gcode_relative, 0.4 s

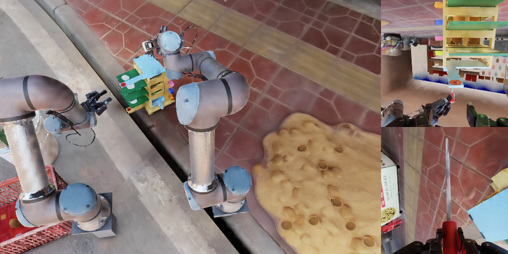R 743 -57 616, 76 12 -63, -64 27 -72, 22. L 569 232 427, 43 -87 25, 90 45 0, 52. Camera -335 -2 1546, 51 -13 -85, -14 -99 6

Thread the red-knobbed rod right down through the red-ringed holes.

T1 G91 G1 X-40.5 Y81.4 Z64.6 A20.1 B3.9 C-6.8 S0.0
T2 G91 G1 X0.0 Y0.0 Z0.0 A0.0 B0.0 C0.0 S52.2
